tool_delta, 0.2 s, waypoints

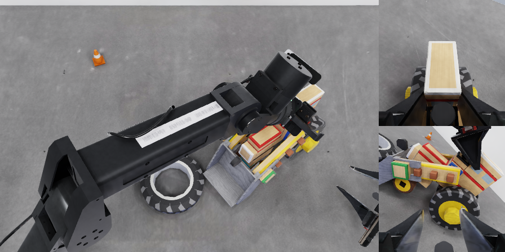R 299 576 232, -66 27 70, 51 -52 68, 39. L 218 549 375, 61 64 46, 61 -1 -79, 31. Camera 716, 1 86 51, 100 -1 0

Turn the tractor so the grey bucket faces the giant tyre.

R506499487496500502499 L532521471485513512469
